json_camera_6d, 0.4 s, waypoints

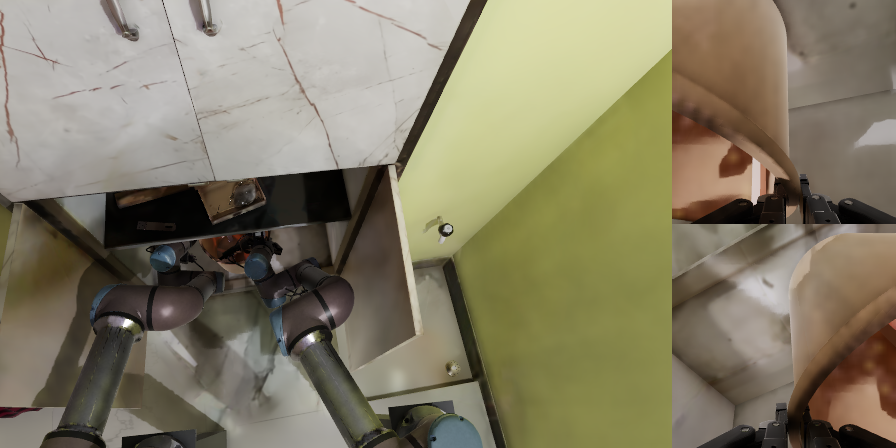R -262 63 1808, -2 -26 97, -94 -33 -10, 12. L -516 -3 1803, 15 -40 91, -98 -18 9, 13. Camera 1999, 10 -36 -93
{"right": {"position": [-0.262, 0.063, 1.808], "rotation": [-0.342, 0.910, 0.237, -0.940, -0.326, -0.103], "gripper": 0.012}, "left": {"position": [-0.516, -0.003, 1.803], "rotation": [-0.126, 0.901, 0.415, -0.980, -0.177, 0.087], "gripper": 0.013}}

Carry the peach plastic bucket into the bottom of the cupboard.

{"right": {"position": [-0.269, 0.047, 1.816], "rotation": [-0.341, 0.911, 0.233, -0.940, -0.324, -0.110], "gripper": 0.000}, "left": {"position": [-0.517, -0.017, 1.813], "rotation": [-0.126, 0.901, 0.414, -0.980, -0.178, 0.090], "gripper": 0.000}}
